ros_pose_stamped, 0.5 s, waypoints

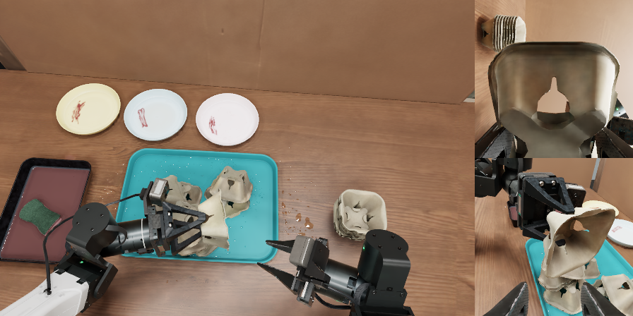R 185 -97 258, 33 91 -25, 95 -31 10, 37. L 240 29 224, 27 -96 -4, 7 -2 100, 56. Camera 51 -42 847, 47 2 -88, 7 -100 2
right_pose: {position: {x: 0.1846, y: -0.0970, z: 0.2584}, orientation: {x: -0.623, y: -0.488, z: -0.517, w: 0.327}}
right_gripper: {position: 0.0370}
left_pose: {position: {x: 0.2397, y: 0.0290, z: 0.2238}, orientation: {x: 0.712, y: 0.118, z: 0.073, w: 0.688}}
left_gripper: {position: 0.0562}

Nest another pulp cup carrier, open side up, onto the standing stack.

right_pose: {position: {x: 0.1702, y: -0.0759, z: 0.2550}, orientation: {x: -0.609, y: -0.477, z: -0.496, w: 0.395}}
right_gripper: {position: 0.0381}
left_pose: {position: {x: 0.2203, y: 0.0243, z: 0.2425}, orientation: {x: 0.689, y: 0.086, z: 0.070, w: 0.716}}
left_gripper: {position: 0.0154}
